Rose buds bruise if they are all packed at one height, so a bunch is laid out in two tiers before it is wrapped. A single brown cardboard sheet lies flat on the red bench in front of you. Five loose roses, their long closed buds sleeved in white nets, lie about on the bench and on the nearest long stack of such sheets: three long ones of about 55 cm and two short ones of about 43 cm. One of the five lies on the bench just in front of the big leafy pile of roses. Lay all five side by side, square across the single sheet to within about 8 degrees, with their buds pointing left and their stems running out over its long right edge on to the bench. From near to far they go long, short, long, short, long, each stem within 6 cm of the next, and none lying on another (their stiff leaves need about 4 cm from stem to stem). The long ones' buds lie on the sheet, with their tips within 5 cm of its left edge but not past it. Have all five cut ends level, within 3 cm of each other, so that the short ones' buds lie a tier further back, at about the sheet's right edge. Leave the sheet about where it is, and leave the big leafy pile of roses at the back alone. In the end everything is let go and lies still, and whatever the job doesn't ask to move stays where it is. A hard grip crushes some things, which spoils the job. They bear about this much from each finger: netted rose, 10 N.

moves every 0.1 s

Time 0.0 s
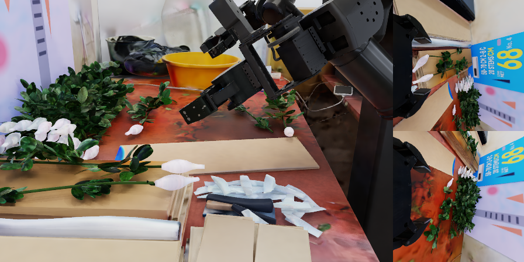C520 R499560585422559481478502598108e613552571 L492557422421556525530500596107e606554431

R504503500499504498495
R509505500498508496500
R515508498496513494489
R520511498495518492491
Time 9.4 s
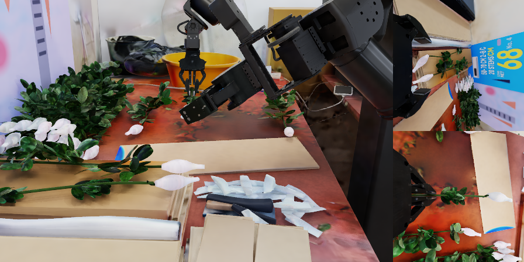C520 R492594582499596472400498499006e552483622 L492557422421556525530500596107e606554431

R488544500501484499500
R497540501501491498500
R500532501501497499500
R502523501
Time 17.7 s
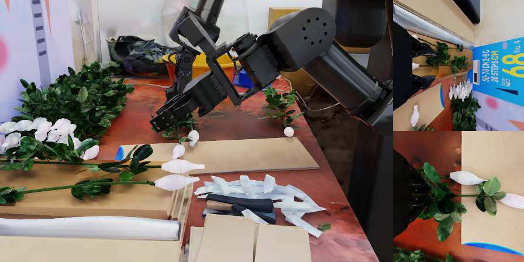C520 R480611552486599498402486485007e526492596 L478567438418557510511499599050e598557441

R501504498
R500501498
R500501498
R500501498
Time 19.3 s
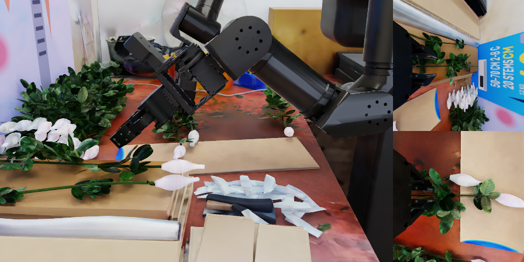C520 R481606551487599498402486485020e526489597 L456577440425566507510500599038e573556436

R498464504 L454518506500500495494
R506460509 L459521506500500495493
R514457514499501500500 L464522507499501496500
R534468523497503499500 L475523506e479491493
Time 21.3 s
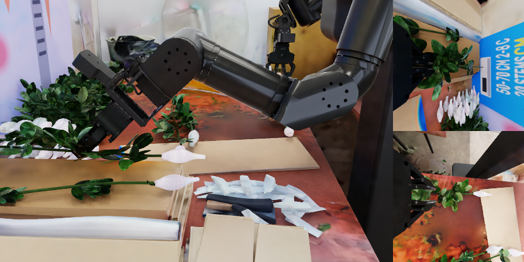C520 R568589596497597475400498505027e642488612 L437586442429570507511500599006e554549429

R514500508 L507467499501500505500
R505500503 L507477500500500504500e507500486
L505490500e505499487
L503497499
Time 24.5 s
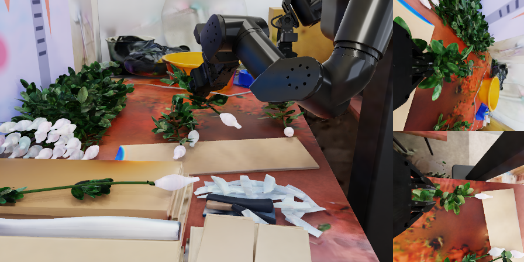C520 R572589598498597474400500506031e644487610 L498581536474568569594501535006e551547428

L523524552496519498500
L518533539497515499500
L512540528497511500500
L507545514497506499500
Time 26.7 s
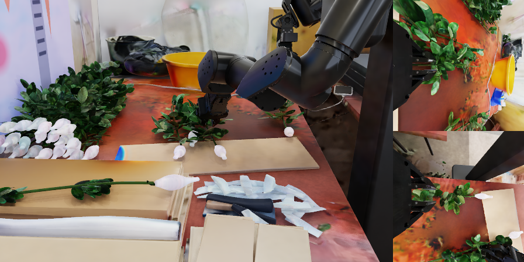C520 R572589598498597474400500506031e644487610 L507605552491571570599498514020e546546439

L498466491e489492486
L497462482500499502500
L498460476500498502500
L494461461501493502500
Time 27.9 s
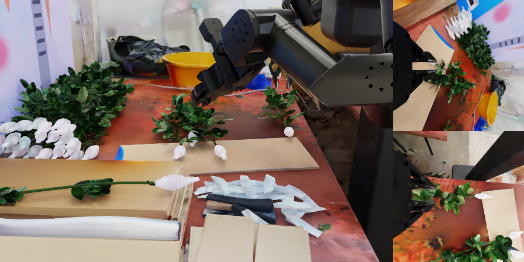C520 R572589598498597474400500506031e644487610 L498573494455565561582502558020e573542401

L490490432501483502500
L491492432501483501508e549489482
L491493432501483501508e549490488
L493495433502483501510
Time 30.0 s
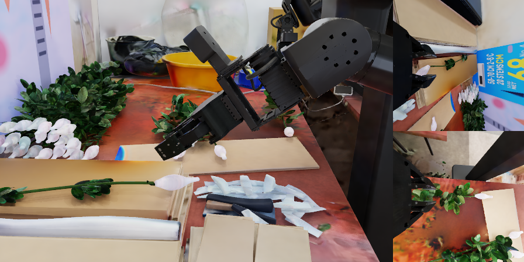C520 R572589598498597474400500506031e644487610 L483571412423562518523500597045e607536395

L467526509498499490490
L465528510499500492488
L467528509499501494493
L476527507499501496495
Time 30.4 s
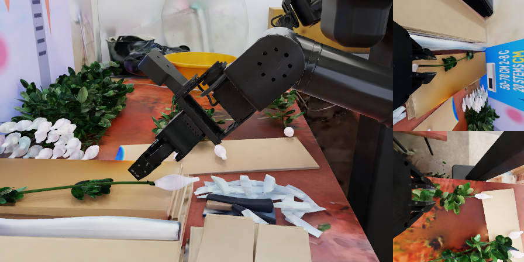C520 R572589598498597474400500506031e644487610 L471582415431570517523500597032e590539395

L482522504
L489517503
L492514503e493506508
L495508502501500500475e496505507
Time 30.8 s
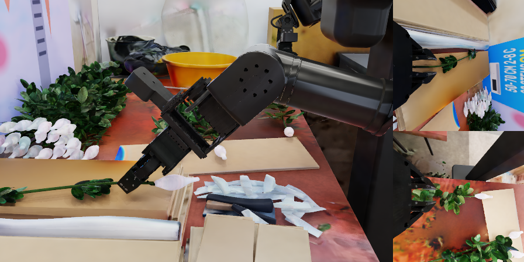C520 R572589598498597474400500506031e644487610 L466589415431571516523500597027e585541397

L498503503501500500475
L499500501500500500484
hold
hold
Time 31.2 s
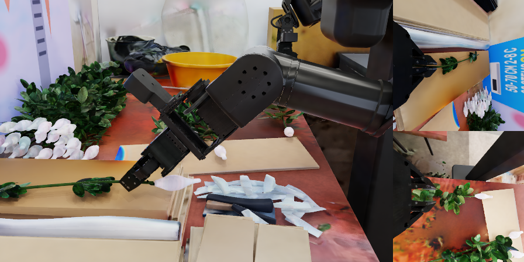C520 R572589598498597474400500506031e644487610 L466589416431571517523500597006e584541397

hold
hold
L500490500
L500481500
L502466498501500504500
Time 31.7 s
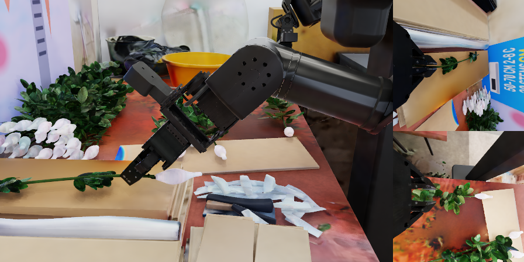C520 R572589598498597474400500506031e644487610 L467584416431570517523499597006e584541397

L505458496501500506500
L507466495500499505500
L506476496500499504500
L505489499
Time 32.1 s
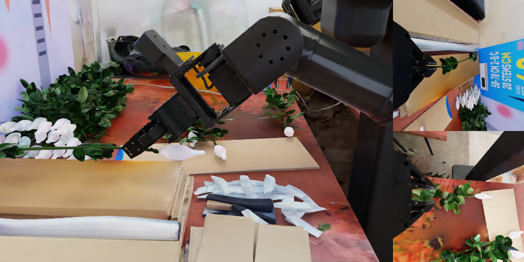C520 R572589598498597474400500506031e644487610 L468572415426566517523500597006e588540396

L503497499
hold
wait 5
L504500510500503500500
L508499520500506501500
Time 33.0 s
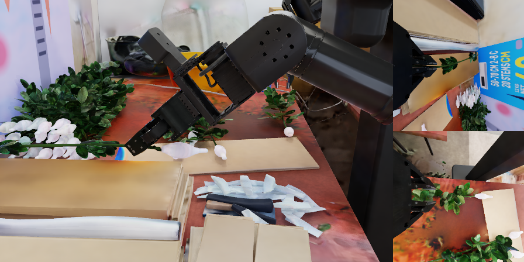C520 R572589598498597474400500506031e644487610 L470572418427565519525500597006e589540396

L516498538500511501500
L522498549500514501500
L526498558501516501500
L528499560501517501500
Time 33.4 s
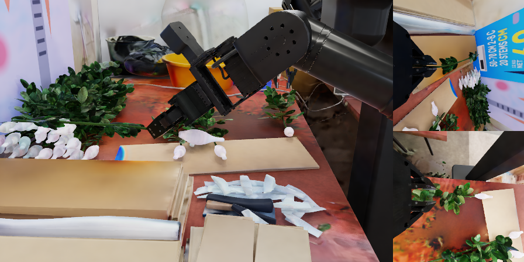C520 R572589598498597474400500506031e644487610 L478570437431564534543499590006e593539395

L528499562500517502500
L528499562500517502500e501502502
L528500564500518501500e494504503
L526501565500519500500
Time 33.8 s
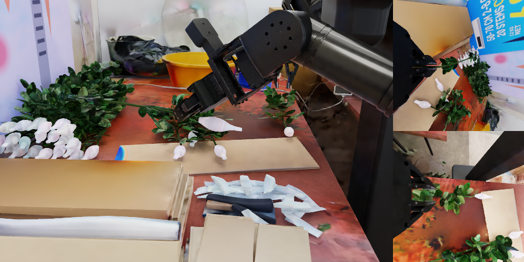C520 R572589598498597474400500506031e644487610 L488570459438562548561500579006e593539395

L524501564500519501500
L523502563499519501500
L523504565499520500500
L521505565499520501500
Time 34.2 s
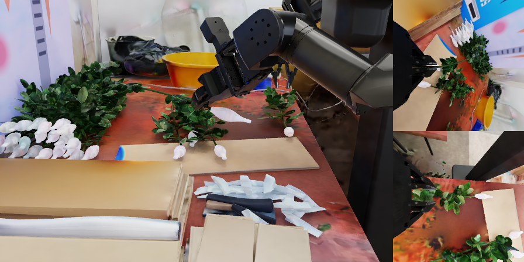C520 R572589598498597474400500506031e644487610 L498572488455563563582501557006e581541397

L519507564498520500500e462512522
L519509565498521499500e459512528
L517509565498521500500
L516512563497521500500
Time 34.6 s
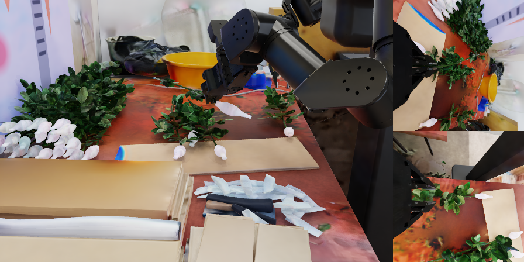C520 R572589598498597474400500506031e644487610 L506576514475565572595501531006e565545408

L515514563497521499500
L514515563496521500500
L513517561496521500500
L513518560496521500500
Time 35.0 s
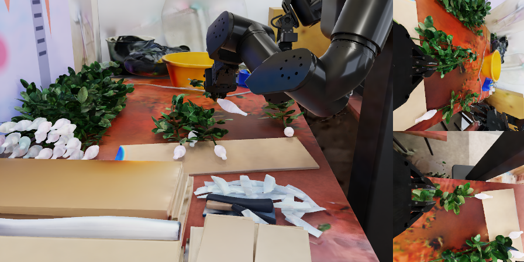C520 R572589598498597474400500506031e644487610 L512581536496568574600500505006e549545422

L508528549496517500500e475495545
L506536540496513500500e485497540
L505545523497508499500
L502545513498505500500
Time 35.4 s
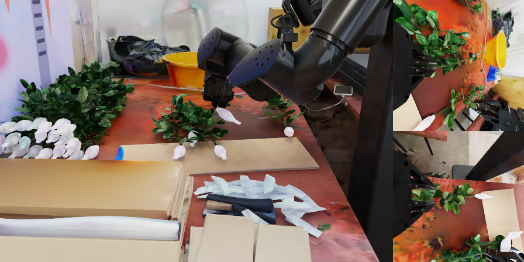C520 R572589598498597474400500506031e644487610 L515596554511570571599500485006e542544439

L500539502
L501529500
L500521499
L500518499
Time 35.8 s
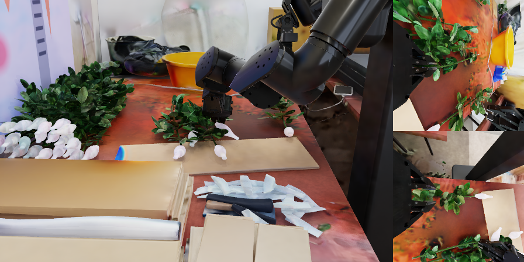C520 R572589598498597474400500506031e644487610 L515606555512571570599499484006e543545441

L500510499
L500505499
hold
hold
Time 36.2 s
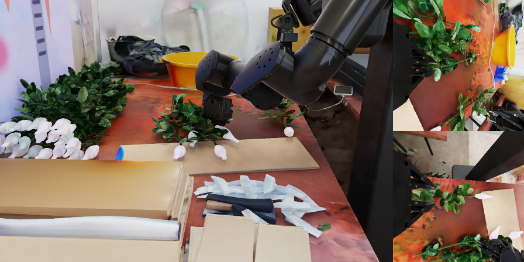C520 R572589598498597474400500506031e644487610 L516608554512571569599499484006e544545442

R500510498501501500500 L500501500500500501514
R501520496501502500500 L500501500500500501514
R500533493500502500500 L500500499500500500511
R500542493499502500500 L500499499
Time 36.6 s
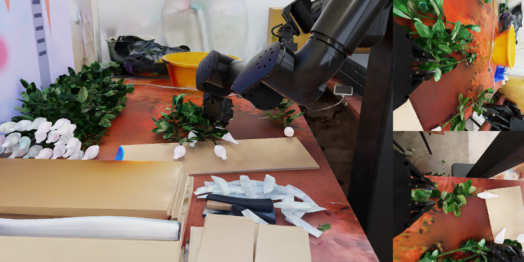C520 R572597597497597475400500509031e642490611 L516608554512571569599500484019e544545442

R501540494 L500488499
R500535496 L499478498
R499525498 L497470495
R498518500 L495468491
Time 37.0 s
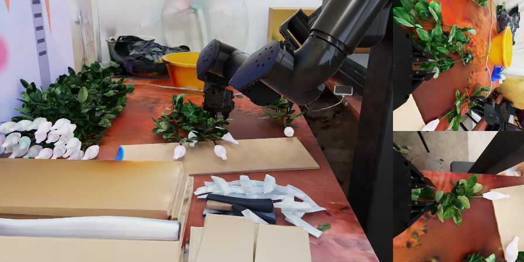C520 R573611595498597474400500510031e637497614 L516600553512571569599499484020e542544438

R498509501501500501476 L494464481e489489477
R498503501501500501476e501504498 L492459473e489487471
R498500499500500501484 L486461458
L487464449
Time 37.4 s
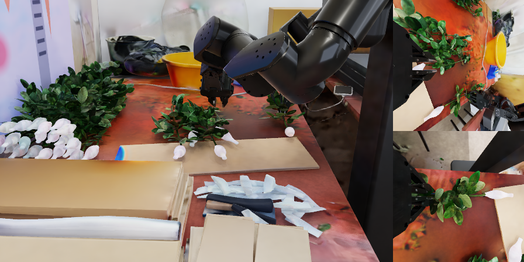C520 R573613595497597475401499510007e636498614 L514586539513571569599499483020e540539425

L485472441
L485475441
L484477439
L484477439
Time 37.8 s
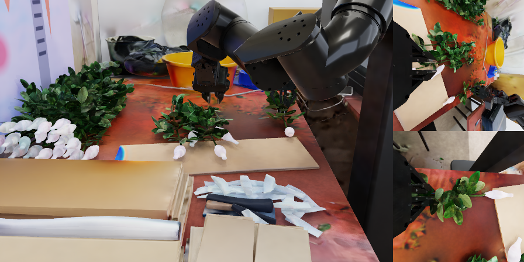C520 R573613595497597475401499510007e637498614 L509576515513571569599499483020e544531405

R500492501 L484478439e521480457
R500484501 L486478439e524480460
R501472500 L488481443
R501465500 L487482446
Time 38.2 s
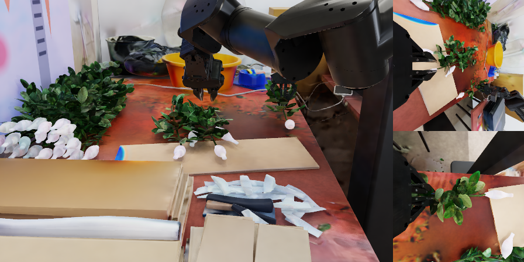C520 R572607595497597475400499510007e639495613 L504569494512571570599499483020e551523390

R501471500 L491487461
R501479501 L492492472
R501489500 L497496487
R501496500 L498499494
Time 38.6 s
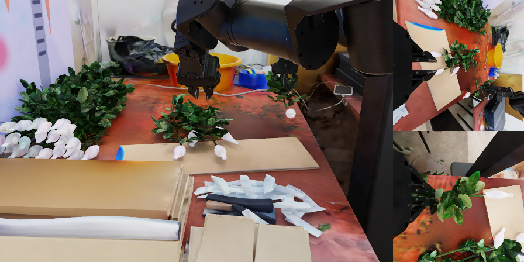C520 R572598595496597475400499510007e642491610 L501565482511571569599500484020e555516384

hold
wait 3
R495493494
R489486489500499499500
R476477478500496500500
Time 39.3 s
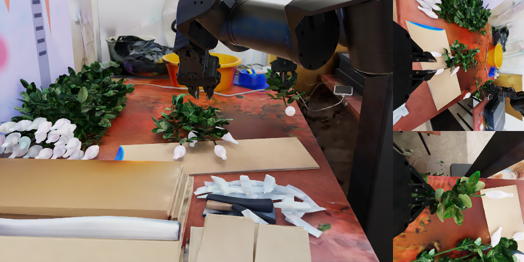C520 R570594592498597475400501509007e641491612 L502565482512571569599500484020e555516384

R466471470500495501500
R456477460500494502500
R452486456500493501500
R451493452499491501500
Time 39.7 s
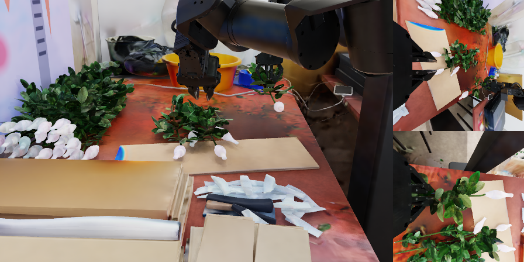C520 R554587577501597475400501502007e627498620 L502565482512571569599500484020e555516384

R450496452499491501500
R452501455500492501500
R452504458501492501500e424538502
R459519467502494501500e455558483
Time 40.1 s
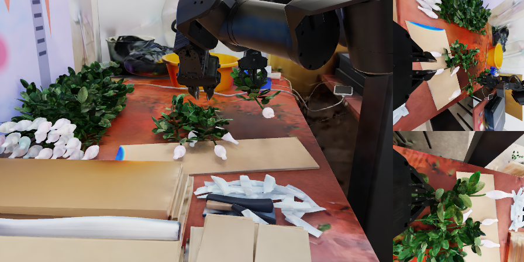C520 R540589562503597475400502494007e599506627 L502565482512571569599500484020e555516384

R458533466501494502500e465569472
R467543470500495502500e473558472
R480544480499497501500e484539478
R494534494
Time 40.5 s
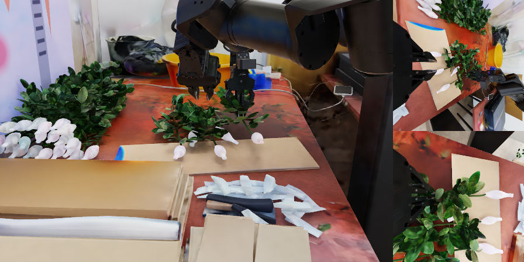C520 R531604554503597475401501490007e592524619 L502565482512571569599500484020e555516384

R498525501
R498518501
R498515501
R498508500
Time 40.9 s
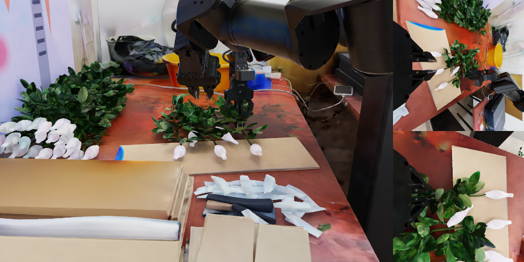C520 R531611554503597475401501490007e592527617 L502565482512571569599500484020e555516384

R499503500
hold
hold
R498500501
hold
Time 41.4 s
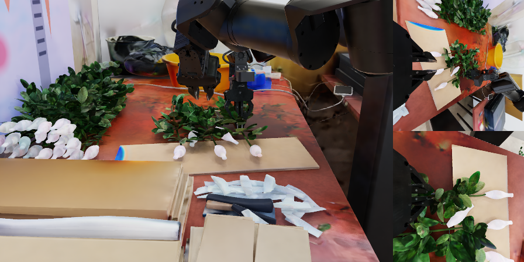C520 R531611554503597475401501490007e592528617 L502565482512571569599500484020e555516384

hold
hold
R500500500500500500514
R500500500500500500514
R500499500500500500511
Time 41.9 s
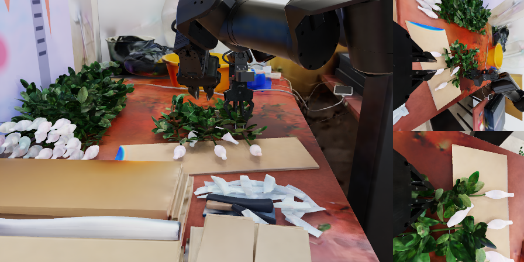C520 R531611554503597475401501490019e592527617 L502565482512571569599500484020e555516384

R500498500
R500488500
R500479501
R500471502
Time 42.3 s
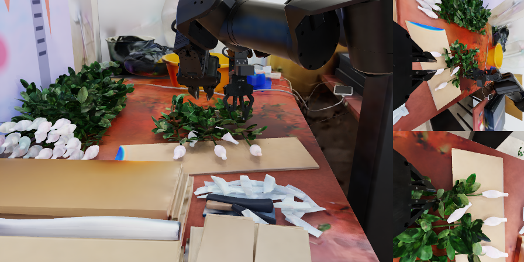C520 R530607554503597475401500490020e592526618 L502565482512571569599500484020e555516384

R501468503
R502464508
R503461514
R508463531
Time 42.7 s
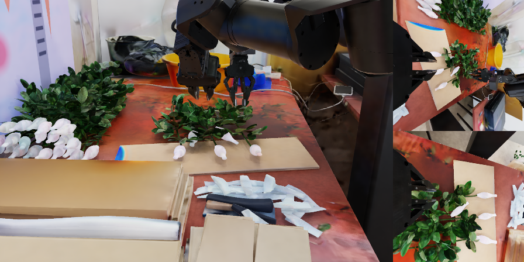C520 R531593557503597474401501490020e592518623 L502565482512571569599500484020e555516384

R511470542
R509480534
R510488529e528485501
R512494527e541509493
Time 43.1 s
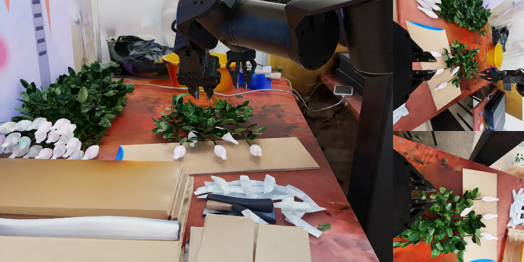C520 R533582571503597475401500488020e599499630 L502565482512571569599500484020e555516384

R516494543
R518489555
R517487564
R516486564
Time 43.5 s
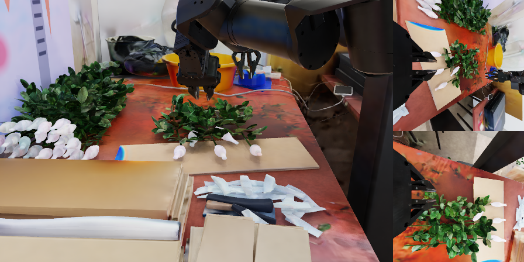C520 R539578589503597474401500488021e618502624 L502565482512571569599500484020e555516384

R516486564
R517485564
R517485563
R516485562
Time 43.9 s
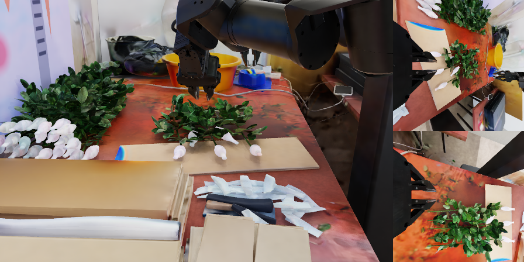C520 R546572616503597474401500488021e626501621 L502565482512571569599500484020e555516384

R516485563
R515486558
R514487554
R510491539e491485509
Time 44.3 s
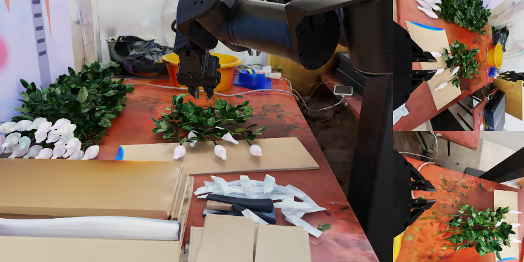C520 R551566638503597474401500489021e624498622 L502565482512571569599500484020e555516384

R506493527e492484508
R505497513
R503499505
hold
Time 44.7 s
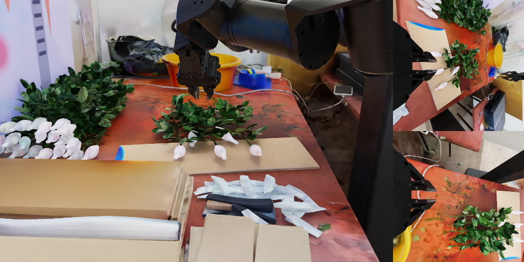C520 R553565643503597475401500490021e622495624 L502565482512571569599500484020e555516384

hold
hold
hold
hold
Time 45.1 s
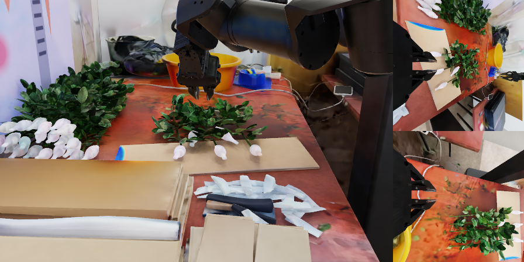C520 R553565643503597475401500490021e622495624 L502565482512571569599500484020e555516384

hold
hold
hold
hold
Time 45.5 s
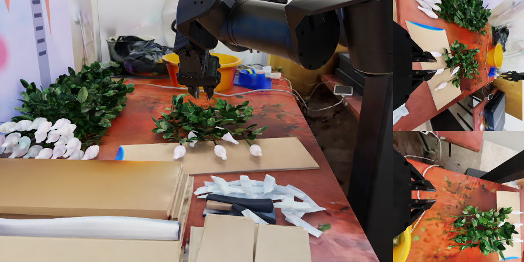C520 R553565643503597475401500490021e622495624 L502565482512571569599500484020e555516384

hold
hold
hold
hold
